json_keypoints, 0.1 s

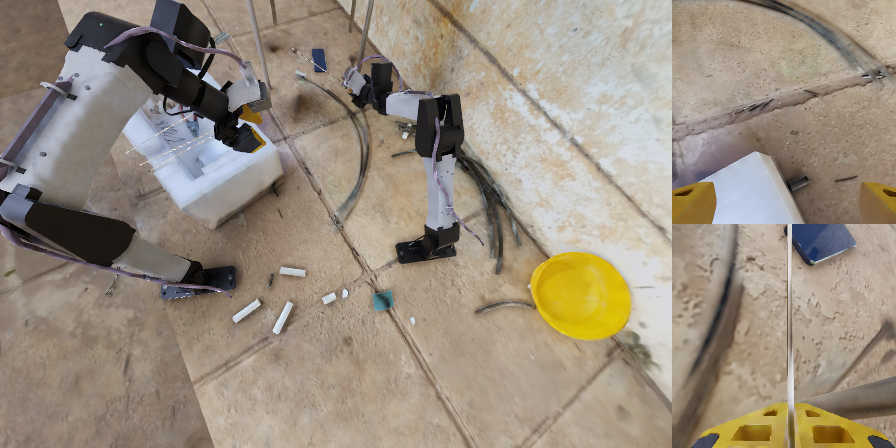R 653 -213 68, 81 31 -50, 58 -58 58, 1. L 291 110 283, 5 -62 -79, -100 -8 0, 61. Camera -82 24 702, 29 -13 -95, -15 -98 9
{"right": {"points": [555.5, -251.0, 127.2, 646.5, -207.2, 61.6, 658.7, -219.4, 73.7]}, "left": {"points": [284.4, 183.7, 377.0, 250.3, 106.4, 282.6, 331.0, 112.9, 282.9]}}

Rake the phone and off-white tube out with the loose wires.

{"right": {"points": [556.1, -251.1, 128.6, 647.8, -207.5, 63.8, 659.3, -219.2, 75.4]}, "left": {"points": [284.8, 183.7, 376.7, 250.3, 106.6, 282.3, 331.6, 113.0, 282.5]}}
